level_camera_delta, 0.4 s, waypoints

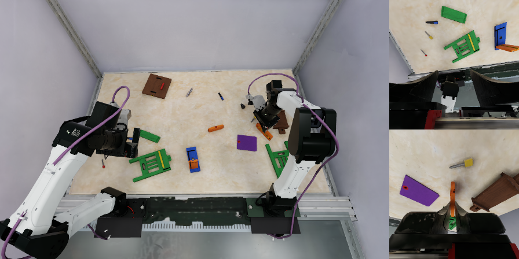R 307 824 452, -9 99 12, 84 1 54, 10. L -274 656 276, 5 92 39, 99 0 -14, 87. Camera 862, -2 88 48, 100 3 0

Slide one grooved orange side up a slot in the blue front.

R500470502502501500490 L500500500500500501500
